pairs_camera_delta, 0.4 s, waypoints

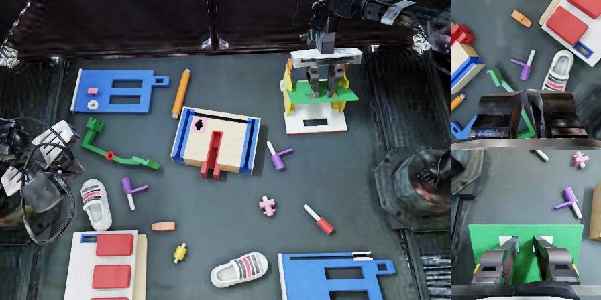R 230 -135 844, 6 84 54, -100 6 1, 19. L -286 42 694, 35 35 87, -74 68 2, 0. Camera 837, -1 -39 -92

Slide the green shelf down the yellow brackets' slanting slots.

R: position x=-2 y=-9 z=+10 rotation rx=-0.5 ry=+0.1 rz=+0.4 grip=-19 | L: position x=+0 y=+0 z=-1 rotation rx=-0.1 ry=+0.2 rz=-0.5
